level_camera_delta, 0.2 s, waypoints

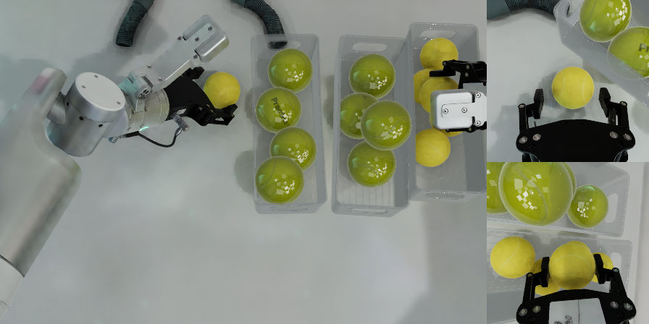R 268 780 326, -47 80 36, -10 -46 88, 54. L -55 822 351, 50 74 44, 65 1 -76, 69. Camera 867, -1 96 28, 100 1 0

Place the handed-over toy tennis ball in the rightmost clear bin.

R500508500500500500487 L510513506500500500499
